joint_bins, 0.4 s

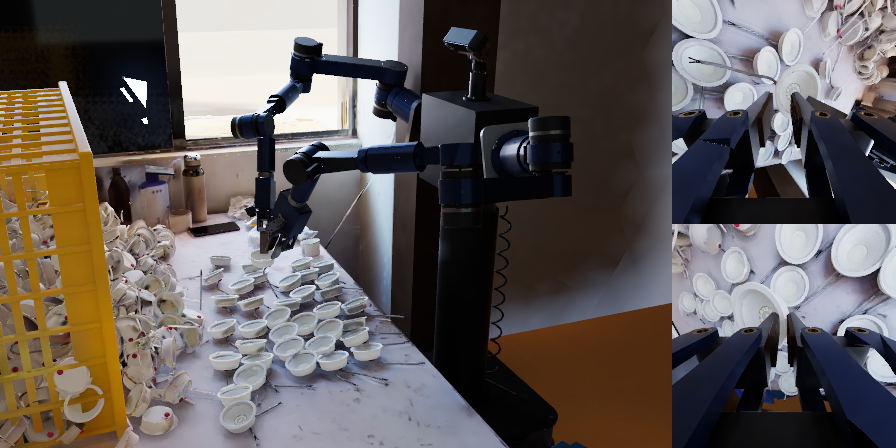R joints 4 62 -65 113 56 72, 530 -40 159, 15 40 -90, -38 -82 -43, 7. L joints -4 56 -74 67 -48 109, 526 34 183, 20 -50 -84, 33 -78 54, 17. Camera 933 1618 845, -32 -88 -34, -94 34 0

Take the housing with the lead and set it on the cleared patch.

128 128 128 128 128 128 13 123 118 120 125 124 128 62
